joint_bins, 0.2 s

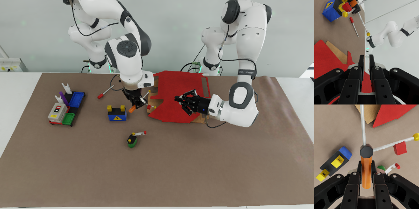R joints 15 9 14 -105 1 114 -111, 521 -114 163, -4 4 -100, 64 77 0, 18. L joints -3 25 -11 -100 -62 83 63, 498 89 191, -50 -83 -23, -46 3 89, 11. Camera 1059 -56 891, -60 5 -80, 3 100 4

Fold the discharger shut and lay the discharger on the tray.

131 128 133 130 127 126 106 1 131 139 127 136 124 113 107 12
